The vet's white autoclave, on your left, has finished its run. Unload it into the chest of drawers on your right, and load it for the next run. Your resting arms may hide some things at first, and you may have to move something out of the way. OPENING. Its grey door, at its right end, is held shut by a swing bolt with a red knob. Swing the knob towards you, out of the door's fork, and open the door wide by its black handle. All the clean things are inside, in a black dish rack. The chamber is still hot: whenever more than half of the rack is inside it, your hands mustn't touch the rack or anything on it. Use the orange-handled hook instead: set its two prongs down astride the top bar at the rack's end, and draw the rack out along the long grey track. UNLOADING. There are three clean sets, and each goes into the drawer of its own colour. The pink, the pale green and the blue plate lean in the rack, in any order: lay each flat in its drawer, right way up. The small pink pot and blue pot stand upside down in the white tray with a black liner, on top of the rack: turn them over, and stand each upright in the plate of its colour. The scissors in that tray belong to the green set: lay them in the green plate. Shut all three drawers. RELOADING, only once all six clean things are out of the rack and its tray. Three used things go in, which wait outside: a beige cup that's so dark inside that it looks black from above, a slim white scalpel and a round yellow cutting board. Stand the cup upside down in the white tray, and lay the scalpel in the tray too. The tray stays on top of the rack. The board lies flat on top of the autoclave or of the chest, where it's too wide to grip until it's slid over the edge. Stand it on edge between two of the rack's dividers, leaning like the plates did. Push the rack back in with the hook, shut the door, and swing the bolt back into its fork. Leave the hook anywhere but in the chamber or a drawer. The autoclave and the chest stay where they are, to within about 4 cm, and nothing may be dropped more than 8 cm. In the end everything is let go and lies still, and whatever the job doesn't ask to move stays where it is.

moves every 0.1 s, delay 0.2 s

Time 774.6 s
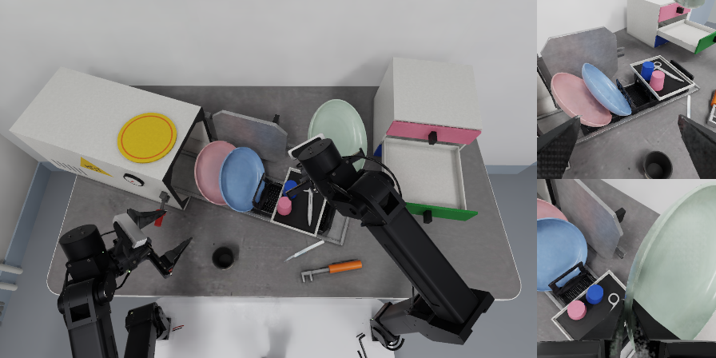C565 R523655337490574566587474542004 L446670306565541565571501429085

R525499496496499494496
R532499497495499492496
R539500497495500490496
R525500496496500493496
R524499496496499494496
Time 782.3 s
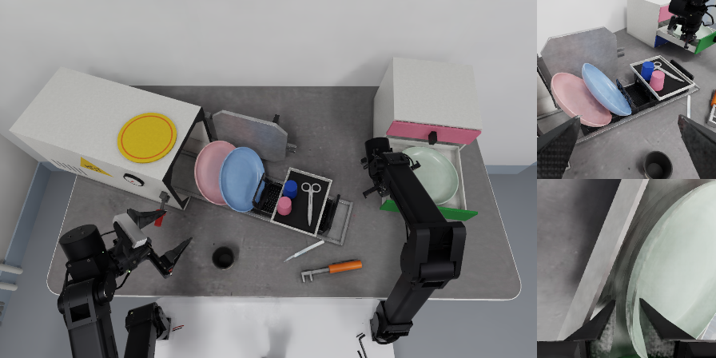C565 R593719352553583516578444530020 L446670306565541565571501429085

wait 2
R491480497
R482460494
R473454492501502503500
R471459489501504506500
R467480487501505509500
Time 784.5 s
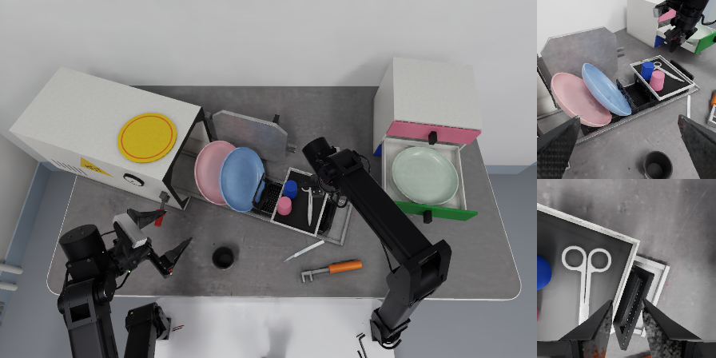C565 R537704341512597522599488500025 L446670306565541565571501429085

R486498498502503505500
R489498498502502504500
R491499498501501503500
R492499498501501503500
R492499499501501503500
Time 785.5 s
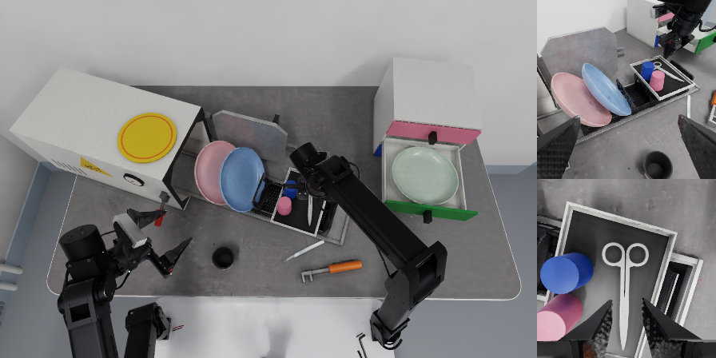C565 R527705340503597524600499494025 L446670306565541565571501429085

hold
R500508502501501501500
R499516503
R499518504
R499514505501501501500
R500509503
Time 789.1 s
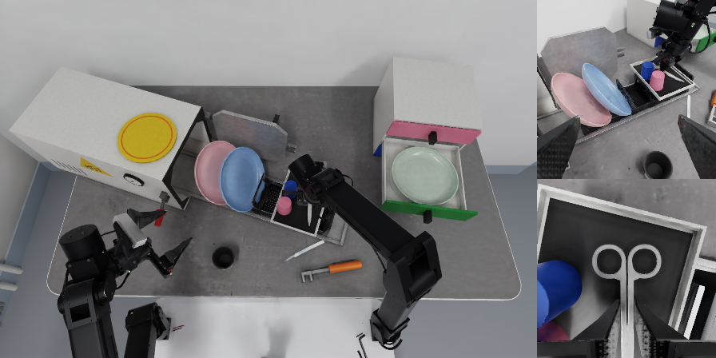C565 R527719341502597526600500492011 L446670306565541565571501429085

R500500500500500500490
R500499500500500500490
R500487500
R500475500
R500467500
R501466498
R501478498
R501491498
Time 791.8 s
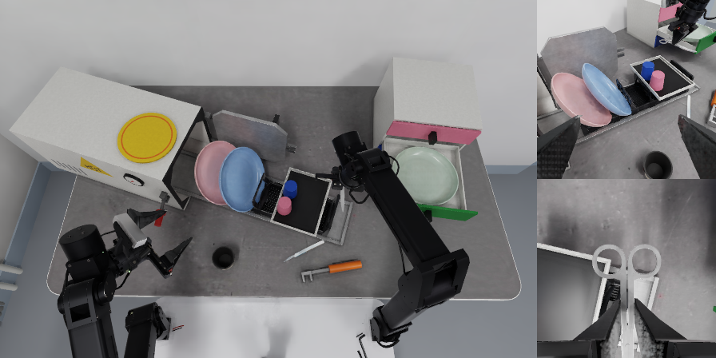C565 R549704347503597526600500491011 L446670306565541565571501429085

R535494510
R523495507
R521496507500497502490
R527496508500497502490
R534496510
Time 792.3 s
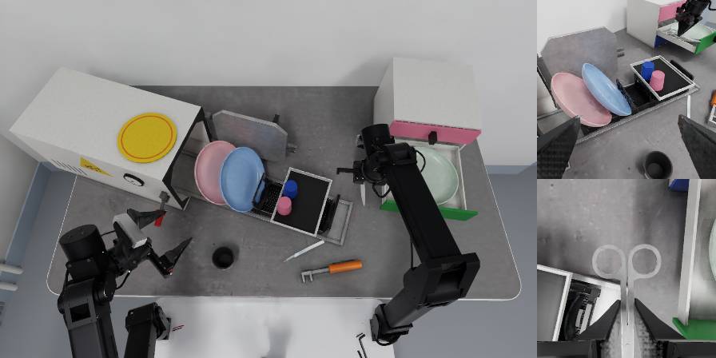C565 R562701350502597526600500494011 L446670306565541565571501429085

R522498507
R521498507499497501490
R526497509499496502490
R534496511500497501490
R522498507
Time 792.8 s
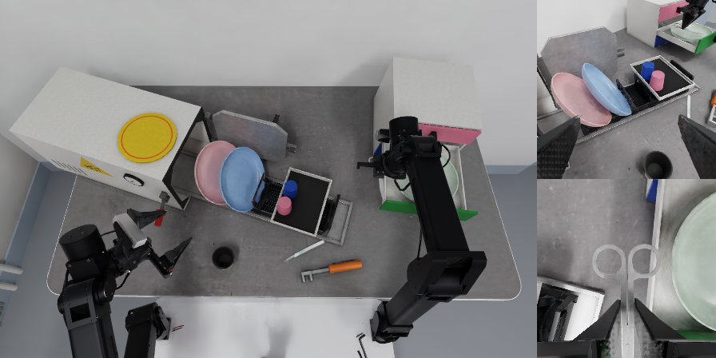C565 R576699354501597526600500495011 L446670306565541565571501429085

R521499507500497502490
R526500509500497502490
R535501510
R523501507
R521505507500497502490
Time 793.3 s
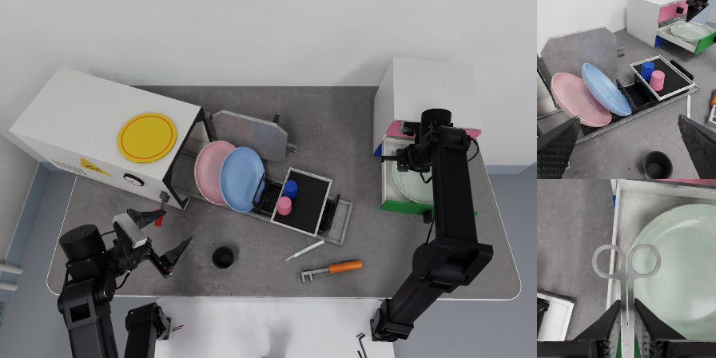C565 R591698358501597526600500496011 L446670306565541565571501429085

R525508509500496503490
R533511511500497502490
R522509508
R516516507500498502490
R514522508501497502490
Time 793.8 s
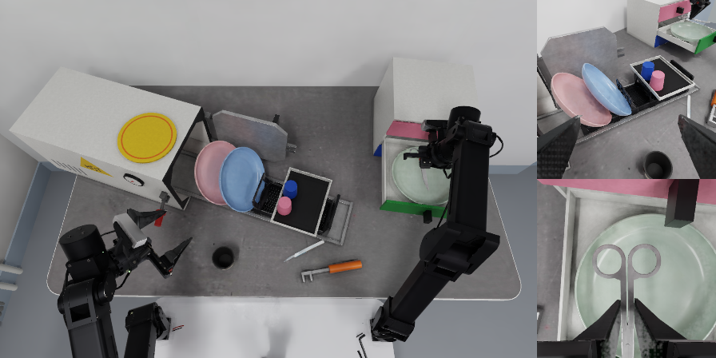C565 R606701361501597525600499497011 L446670306565541565571501429085

R516524509501498502490
R510522507
R502520505
R498518504502498502490
R499514505
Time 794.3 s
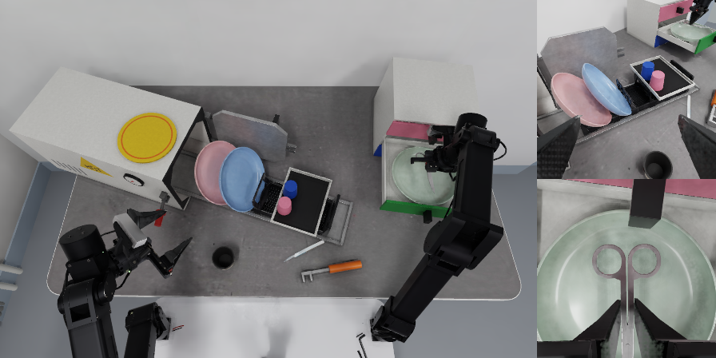C565 R613710362501597524600500498011 L446670306565541565571501429085

R499510505
R498508505
R498508504
R498507504
R498507504
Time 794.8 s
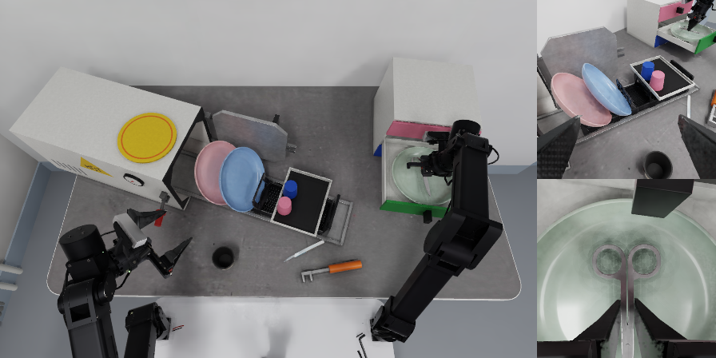C565 R613716362500597524600500499011 L446670306565541565571501429085

R498507503
R497504503
R497501503
R498500504
R498500504
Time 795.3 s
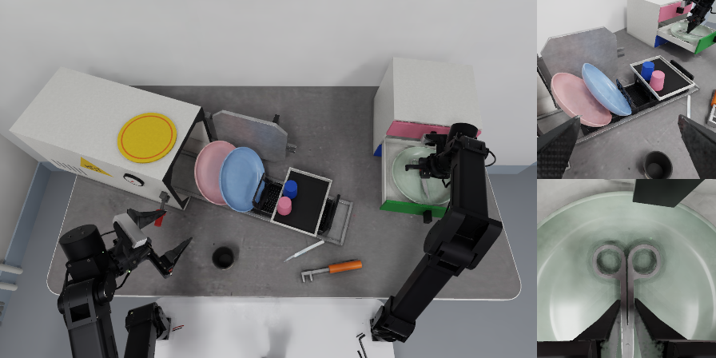C565 R613719362500597524600500499011 L446670306565541565571501429085

R498500504
R497500504
R498500502
hold
hold
hold
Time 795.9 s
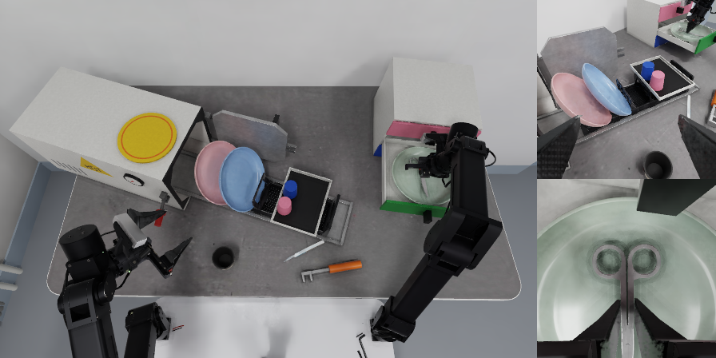C565 R613719363499597526600501500011 L446670306565541565571501429085

hold
R500501500500500500520
R500501500499500500520
R500501500499500500514
hold
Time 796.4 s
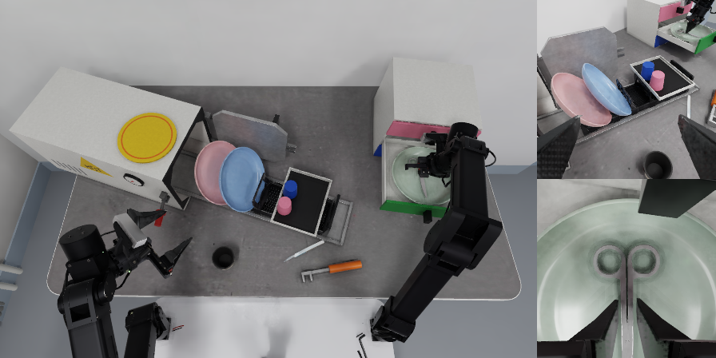C565 R613719363499596526600501500021 L446670306565541565571501429085

hold
hold
hold
R500479498
R501458496
R499451484504501500500
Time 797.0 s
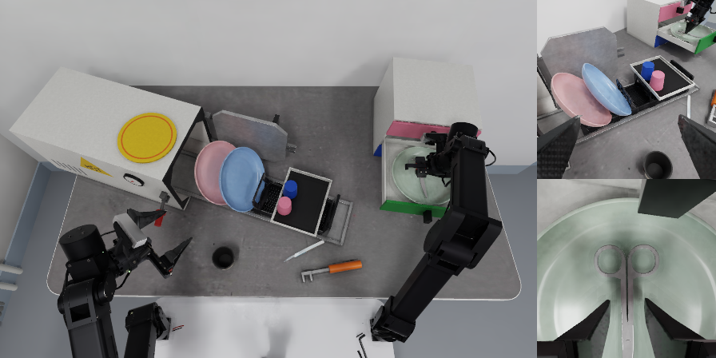C565 R613718363498597525600502500029 L446670306565541565571501429085

R496456472507502500500
R496470466511503500506
R495483466513503499506
R496489471514503499500
R497491473515502498500
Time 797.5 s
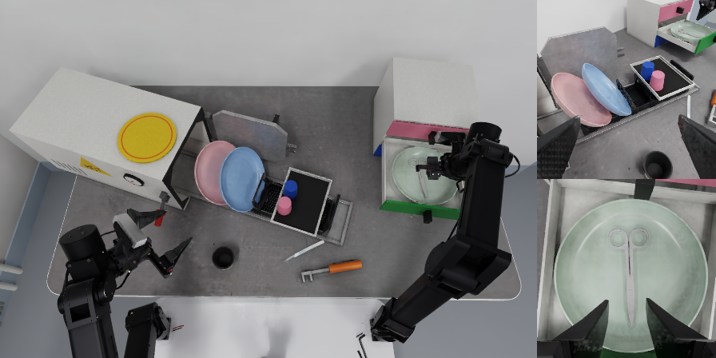C565 R611700352500594534600501497033 L446670306565541565571501429085

R497494471516502498500
R497495473515502498500
R497498474515502498507
R497502473515502498507
R497503474514502498500
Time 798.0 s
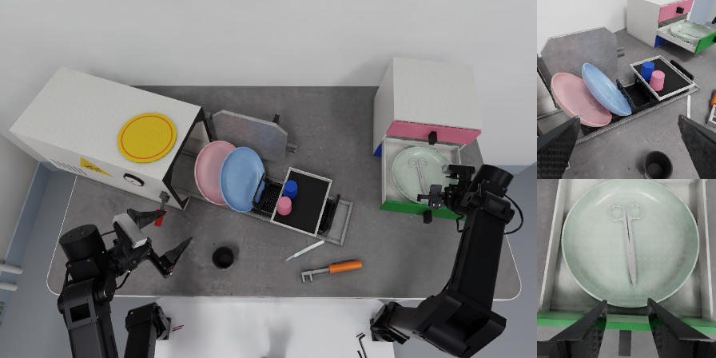C565 R609699336504585553600501492036 L446670306565541565571501429085

R499499486510501498500
R499499490509500499500
R498501489508500499500
R498501487507501499500
R499499491507500498500
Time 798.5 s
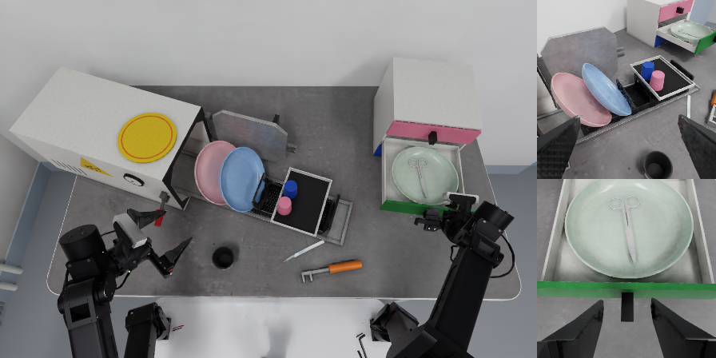C565 R608702325506576565599501489040 L446670306565541565571501429085

R499499493506500498500
R499499495505500498500
R499498495505500499500
R499498495505500499500
R499498495505500499500
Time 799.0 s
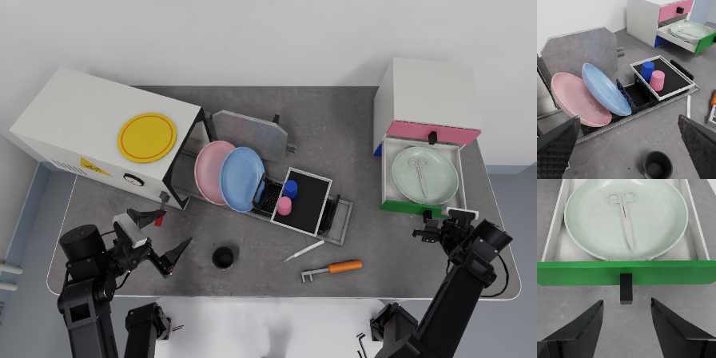C565 R607704320508572569599502487041 L446670306565541565571501429085

R499498496504500498500
R500497499503499498500
R500496501503499499500
R500496501
R500496501
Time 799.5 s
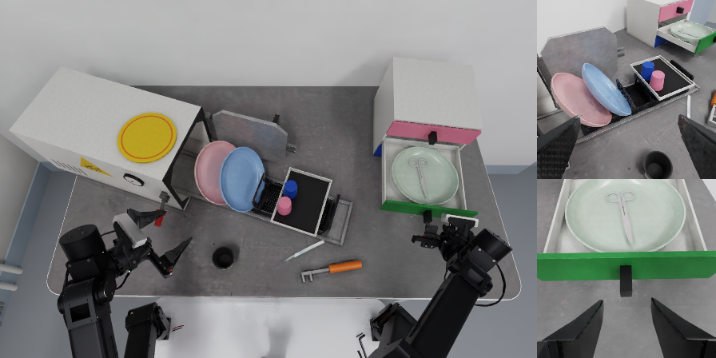C565 R607705317509569572599502486041 L446670306565541565571501429085

R500497501
R500497501
R500497501
R500498501
hold
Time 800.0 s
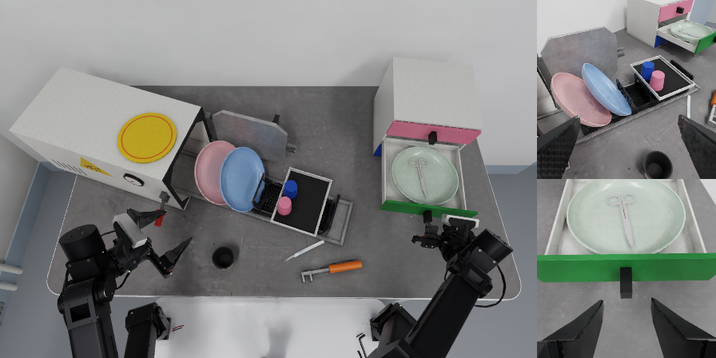C565 R607704317509568573599502487041 L446670306565541565571501429085

hold
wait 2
R501512509
R502523518
R505529522499501499500
R507528523500502498500
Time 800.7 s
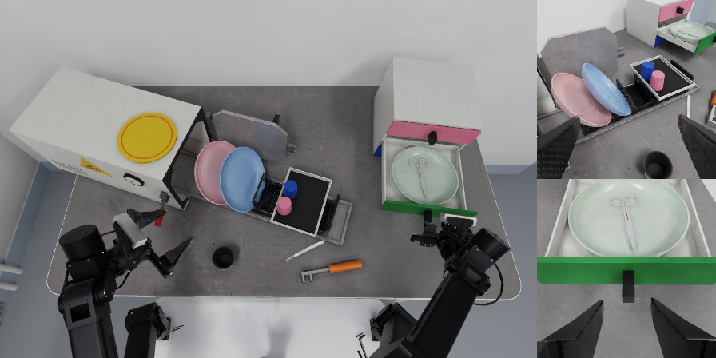C565 R607707320507567573599502489041 L446670306565541565571501429085

R506516514501502498494
R505504505501503498494
R503498502501502499487
R502501500500502500487
R502501499500501500487
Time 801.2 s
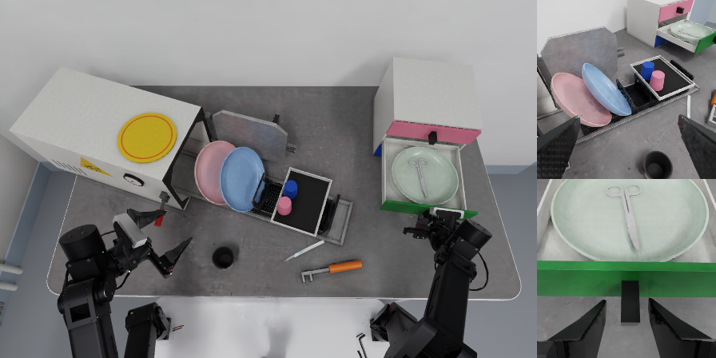C565 R608716327509567573599500488033 L446670306565541565571501429085

R502501499499501500487
R501501500499501500488
R501501500500501500490
R500501500500500500491
R500500500500500500495
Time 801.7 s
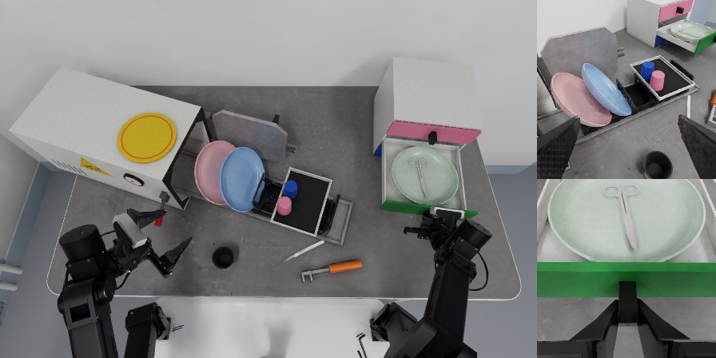C565 R608716327510567573599500487014 L446670306565541565571501429085

R500500500500500500495
R502500515503500500495
R504500530506500499504
R505499535507500498500
R505498536507500499500
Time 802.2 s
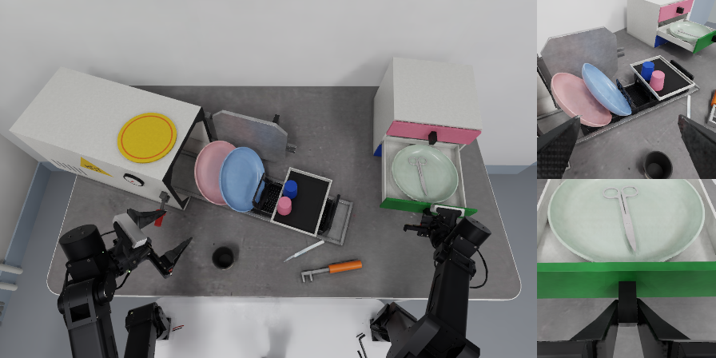C565 R609716330510566575599500487014 L446670306565541565571501429085

R506498537508500499500
R505498536508500499500
R505498536508500498500
R506498538508500498500
R506498537508500499500
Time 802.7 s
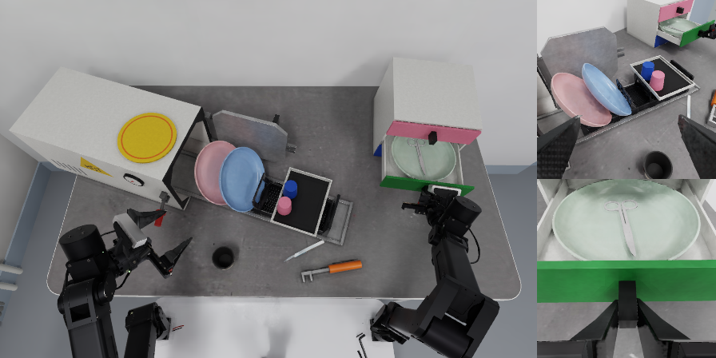C565 R611716347511557582599500487014 L446670306565541565571501429085

R506498536508500499500
R506498537508500498500
R506498536508500498500
R505498533507500499500
R504498528506500499500
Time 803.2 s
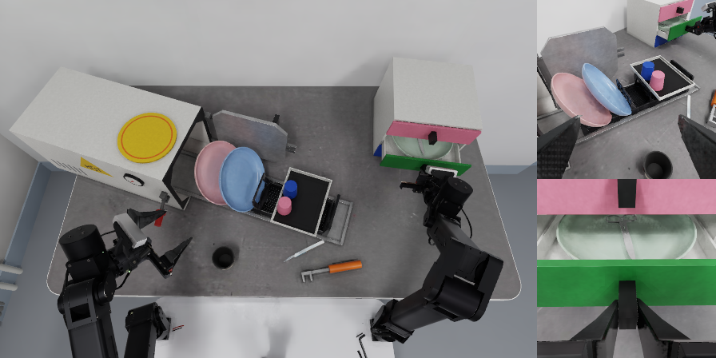C565 R614716365511546588599500487014 L446670306565541565571501429085

R504498523505500499500
R503498519504500499500
R502499511
R502499510
R502499511
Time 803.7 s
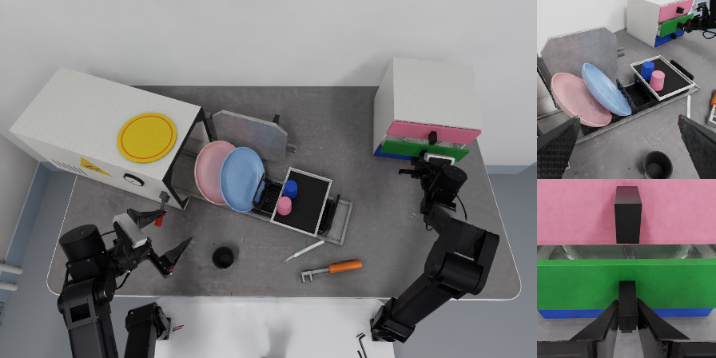C565 R615716377512540591599500487014 L446670306565541565571501429085

R502499510
R502499507
R502499507
R502499508
R502499509
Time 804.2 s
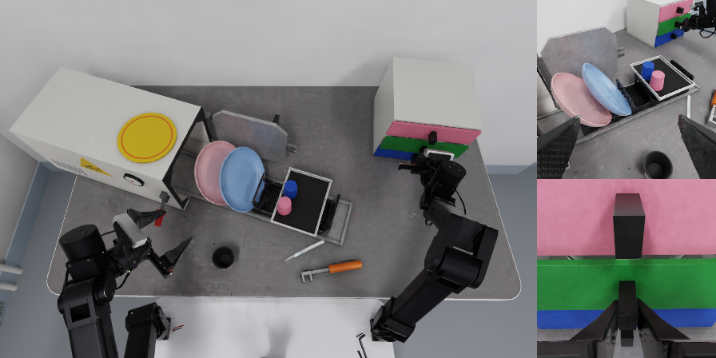C565 R616715380512539591599500487014 L446670306565541565571501429085

R501499508
R501500505
R501499503
R501499503
R501500503
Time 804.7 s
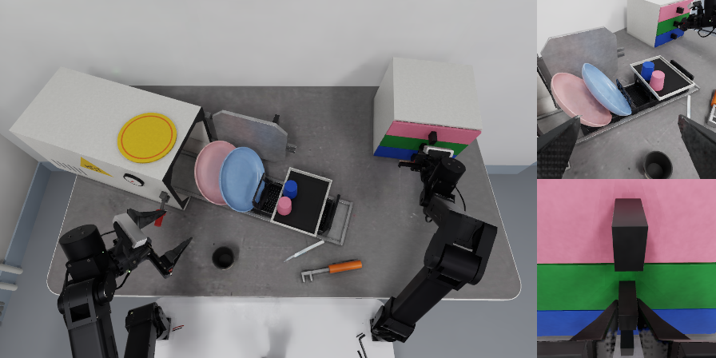C565 R616715382512539591599500487014 L446670306565541565571501429085

R501499503
R501499503
R501500503
R501499503
R501499503500500500521
R501500503500500500521
R501501501500500500513
R500503500
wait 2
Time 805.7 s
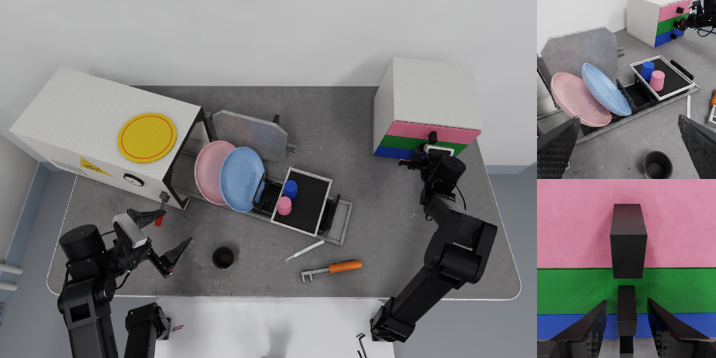C565 R616715383512539591599500487034 L446670306565541565571501429085

hold
R498500485
R496500470
R496497475
R499509488502500499508
R499526493502500499508
R499522496501499500505
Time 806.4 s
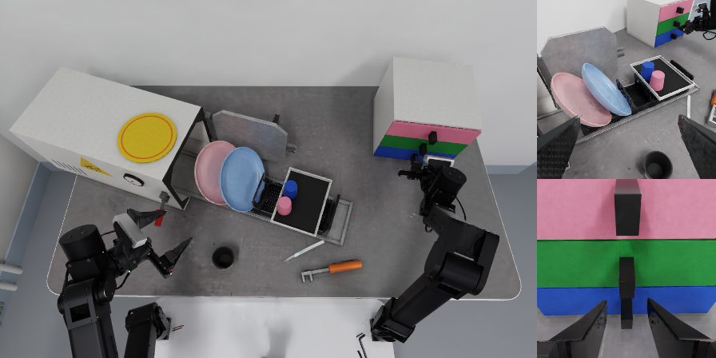C565 R615717375512539591599500487036 L446670306565541565571501429085

R501515508
R503515518
R503521523
R503519525
R503508516501501499494
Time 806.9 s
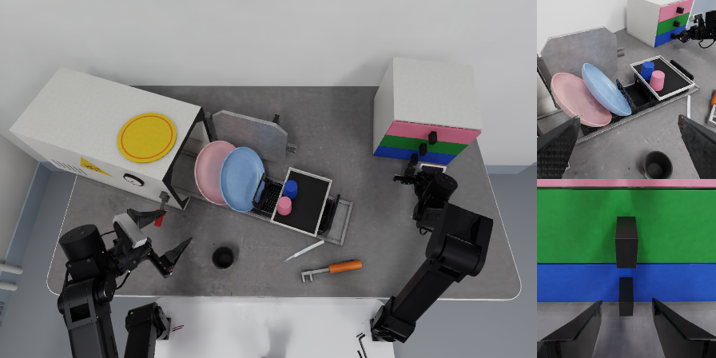C565 R615728378511539591599500488042 L446670306565541565571501429085

R502502505500501500494
R501499501500501500487
R501500500500501501487
R501500499500501501487
R500500500500500501487
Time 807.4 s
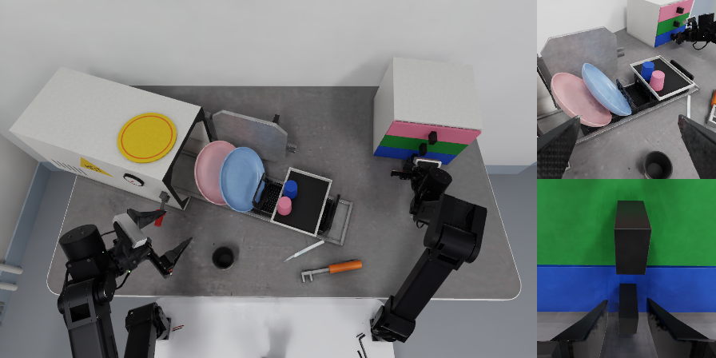C565 R616732383512538592599499488030 L446670306565541565571501429085

R500500500500500500487
R500500499500500500490
R500500500500500500491
R500500500500500500495
R500500500500500500495
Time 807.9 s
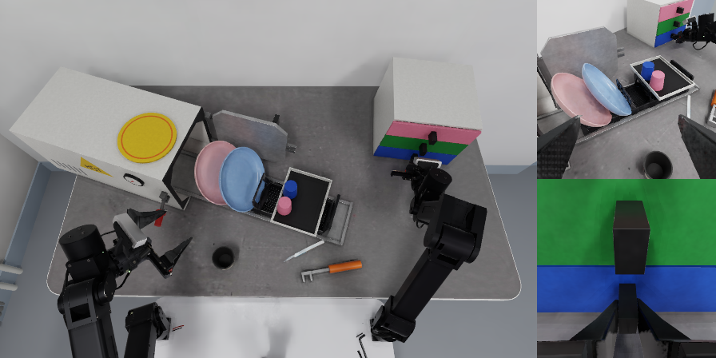C565 R616732383512538592599500487014 L446670306565541565571501429085

R498501485497500500495
R496501470495500501504
R493502463493499501500
R493502463492499501500
R493502462492499501500
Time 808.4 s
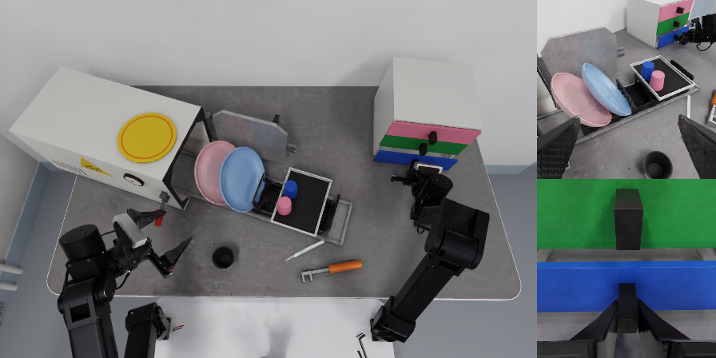C565 R615732376512542590599500486014 L446670306565541565571501429085

R493502462493499501500
R493502462493499501500
R493502462492499501500
R493502462492499501500
R493502462493499501500
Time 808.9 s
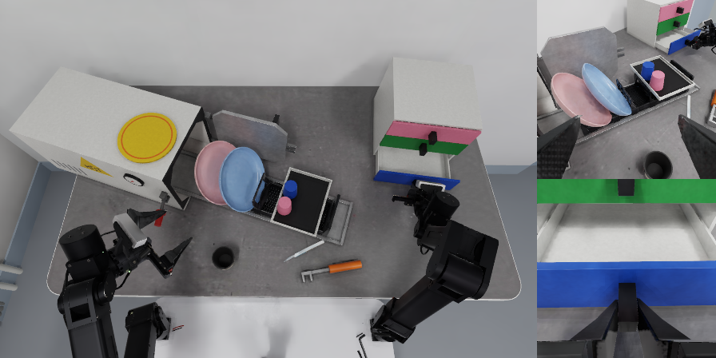C565 R613732357512552585599500486014 L446670306565541565571501429085

R493502462493499501500
R494501465493499501500
R495501476495499500500
R496501481496499500500
R497501481496499500500
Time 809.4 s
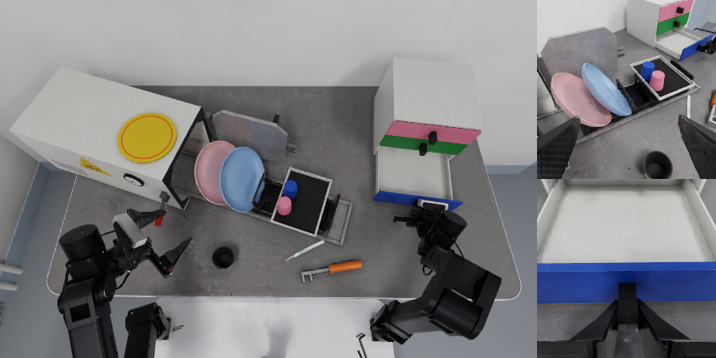C565 R610732340511561579599500486014 L446670306565541565571501429085

R496501482496499501500
R496501485497499500500
R497501487497499500500
R497501489
R497501490498499500500
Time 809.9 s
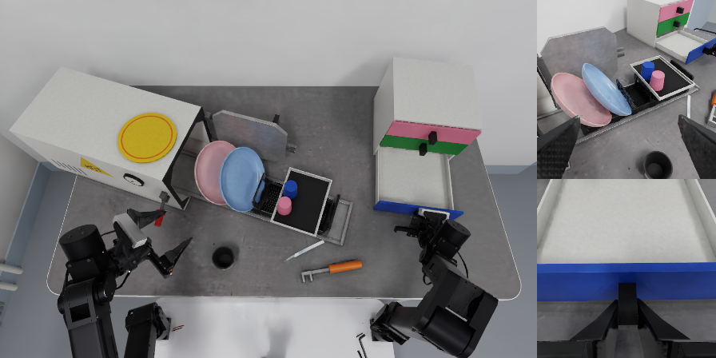C565 R609732333510564576599500486014 L446669306565541565571501429085

R498501491498499500500
R498501491497499500500
R497501491
R498501494
R498501497
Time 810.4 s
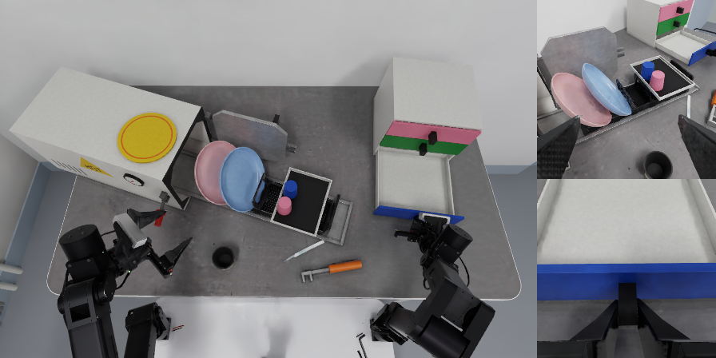C565 R609733329510566574599500486014 L446669306565541565571501429085

R499501498
R499501498
R498501498
R498501498
R499501498
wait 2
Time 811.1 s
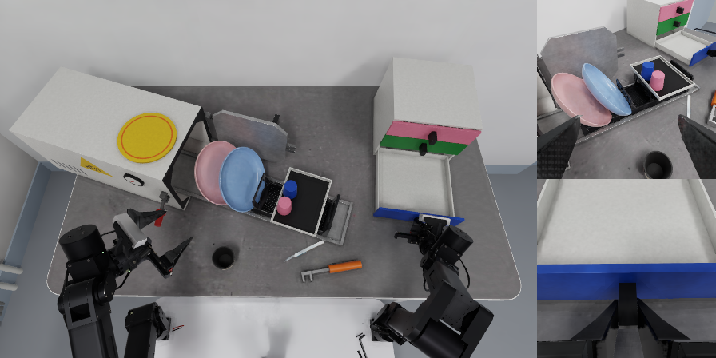C565 R608733328510567574599500486014 L446669306565541565571501429085

hold
R500500499499499500521
R500500499500499500521
R500498502501500501513
R501496504
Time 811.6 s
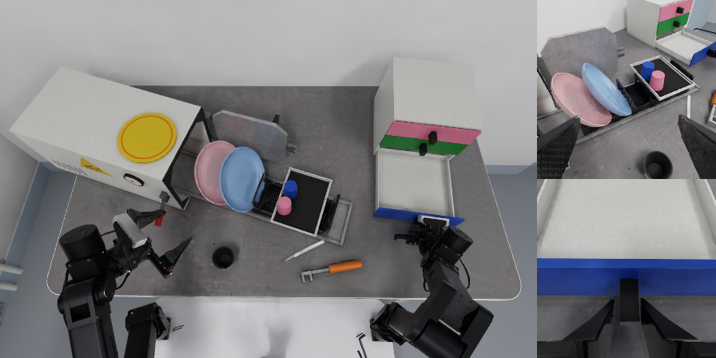C565 R608733327509568573599499488027 L446669306565541565571501429085

R501497503
R501498502
hold
R496478493
R491457485
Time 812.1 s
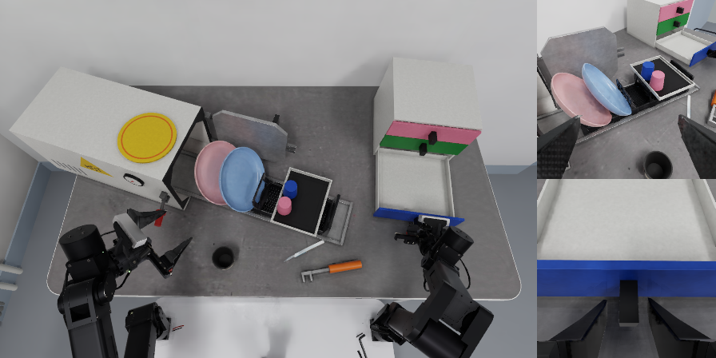C565 R608733327509567573599500488034 L446669306565541565571501429085

R477465487499498500500
R465486491497495501500
R462494494496496502500
R479496496
R479497498498499500500
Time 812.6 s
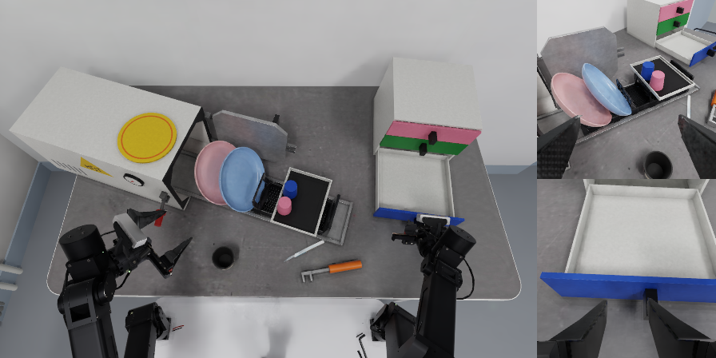C565 R599718324507566575600499492034 L446669306565541565571501429085

R472494500499498499500
R465492500500497500500
R479496498
R480496499499500500500
R473494500499498499500
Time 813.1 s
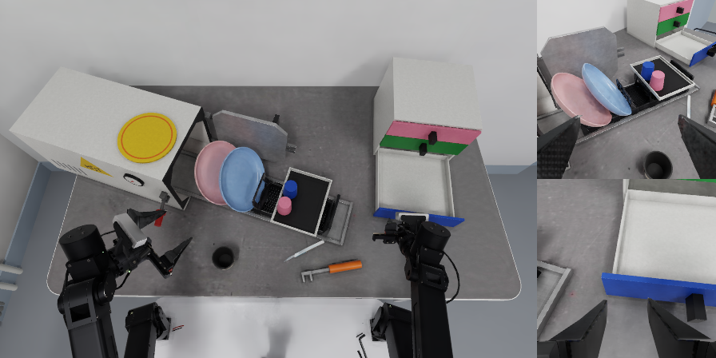C565 R584715324501566575600499499034 L446669306565541565571501429085

R466491501500497499500
R480494500
R481494500499500499500
R473492501500499499500
R467490501500498499500
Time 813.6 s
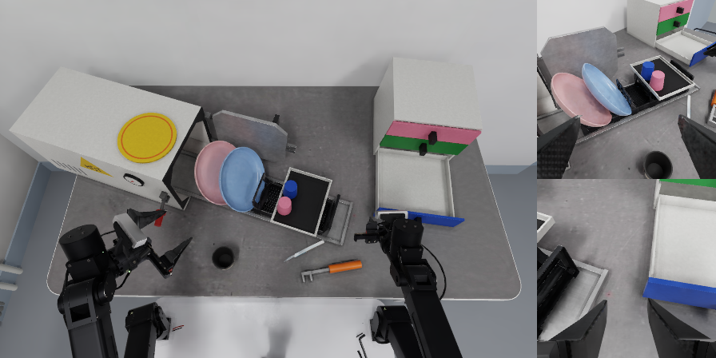C565 R571712325497567574600499505034 L446669306565541565571501429085

R481493501
R482493501500500499500
R474492501500498498500
R467491502501497499500
R480494502
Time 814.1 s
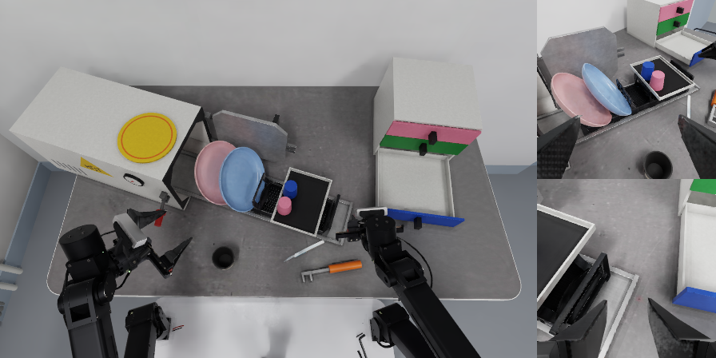C565 R556709325493567574599498511034 L446669306565541565571501429085

R480494502501500499500
R473492503501499498500
R467491503501498499500
R480494502
R480495502501499499500
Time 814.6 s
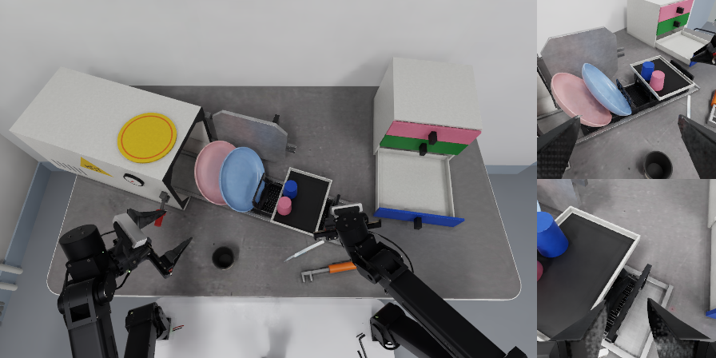C565 R541706326489567573598497518034 L446669306565541565571501429085

R472495502501498498500
R466495502501497498500
R479496503
R479496503501499499500
R472496503501498499500
